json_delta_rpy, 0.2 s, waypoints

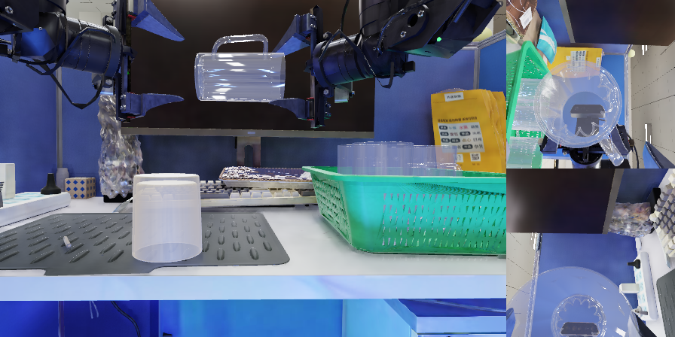R 482 -35 244, 69 72 -4, -3 -2 -100, 75. L 437 112 246, 67 -74 -2, 3 0 100, 88. Camera -29 -2 119, 100 0 -4, 0 -100 1

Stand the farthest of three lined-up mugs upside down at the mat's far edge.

{"right": {"position": {"x": -0.6, "y": 0.1, "z": -0.6}, "rotation": {"roll": -0.1, "pitch": -0.4, "yaw": 0.0}, "grip": 0.65}, "left": {"position": {"x": 33.9, "y": -26.1, "z": -1.5}, "rotation": {"roll": -0.3, "pitch": -0.5, "yaw": 0.2}}}
